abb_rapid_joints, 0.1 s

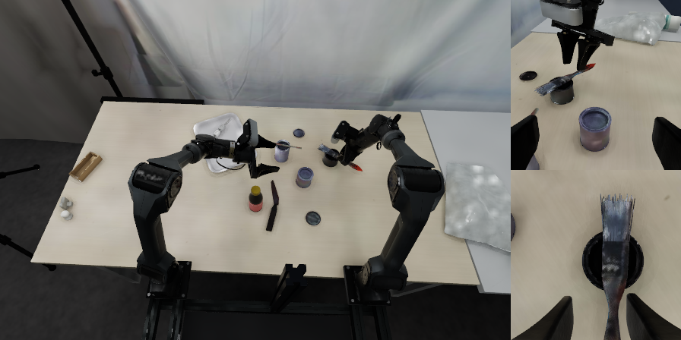R joints -3 117 -85 20 56 -73, 436 -267 95, 18 25 -95, 86 -51 2, 38. L joints -17 111 -68 89 -63 -54, 352 -7 186, 11 -96 -27, -99 -12 1, 87. Camera -148 30 931, 52 2 -86, 4 -100 0
T_ROB_R: MoveAbsJ [-2.8,117.4,-84.8,19.6,55.8,-72.6], vmax, fine, tool0;
T_ROB_R: g_MoveTo 38.2;
T_ROB_L: MoveAbsJ [-17.3,110.7,-68.2,89.2,-63.1,-54.0], vmax, fine, tool0;
T_ROB_L: g_MoveTo 87.2;

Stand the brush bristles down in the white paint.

T_ROB_R: MoveAbsJ [-3.8,116.2,-83.6,17.0,54.4,-70.2], vmax, fine, tool0;
T_ROB_R: g_MoveTo 38.4;
T_ROB_L: g_MoveTo 87.6;
